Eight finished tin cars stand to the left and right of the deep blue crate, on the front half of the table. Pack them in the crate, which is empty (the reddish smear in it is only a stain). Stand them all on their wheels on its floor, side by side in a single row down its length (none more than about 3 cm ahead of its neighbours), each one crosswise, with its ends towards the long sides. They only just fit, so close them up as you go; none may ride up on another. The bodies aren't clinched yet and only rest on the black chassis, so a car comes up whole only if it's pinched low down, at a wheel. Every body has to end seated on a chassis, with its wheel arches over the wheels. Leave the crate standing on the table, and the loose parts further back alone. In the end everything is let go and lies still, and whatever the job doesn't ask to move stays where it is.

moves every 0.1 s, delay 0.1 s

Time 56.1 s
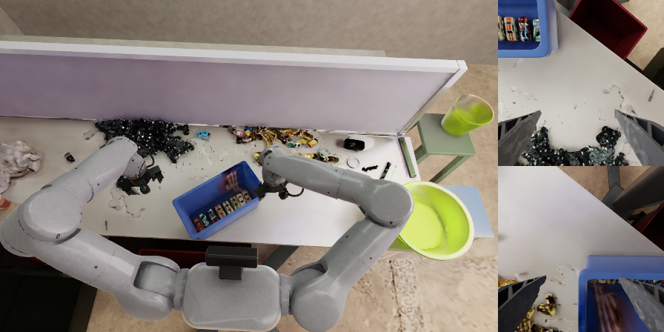C563 R524743342500600500415500447082e585656301 L407743348500600500415500448082e399632285

hold
hold
hold
hold
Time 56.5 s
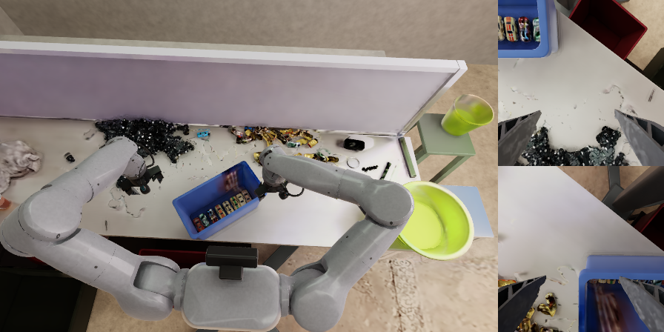C563 R524743342500600500415500447082e585656301 L407743348500600500415500448082e399632285

hold
hold
hold
hold
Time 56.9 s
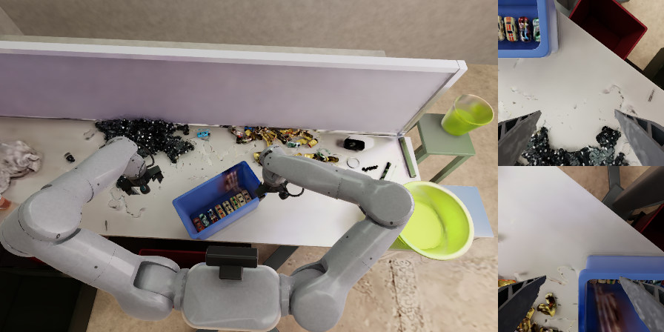C563 R524743342500600500415500447082e585656301 L407743348500600500415500448082e399632285

hold
hold
hold
hold
